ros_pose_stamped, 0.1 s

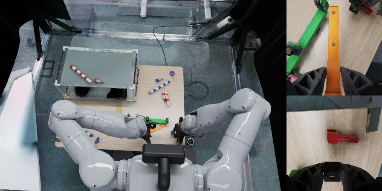R 264 -114 54, 0 27 -96, -100 7 2, 24. L 246 42 103, 13 -26 -96, -89 -46 0, 20. Camera -23 53 1304, 38 2 -92, 5 -100 0
right_pose: {position: {x: 0.2639, y: -0.1138, z: 0.0544}, orientation: {x: -0.674, y: 0.726, z: 0.098, w: 0.092}}
right_gripper: {position: 0.0237}
left_pose: {position: {x: 0.2456, y: 0.0418, z: 0.1026}, orientation: {x: 0.846, y: -0.512, z: 0.127, w: 0.079}}
left_gripper: {position: 0.0198}

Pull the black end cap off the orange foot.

right_pose: {position: {x: 0.2997, y: -0.1214, z: 0.0524}, orientation: {x: -0.765, y: 0.632, z: 0.100, w: 0.080}}
right_gripper: {position: 0.0108}
left_pose: {position: {x: 0.2457, y: 0.0418, z: 0.1026}, orientation: {x: 0.846, y: -0.512, z: 0.127, w: 0.080}}
left_gripper: {position: 0.0067}
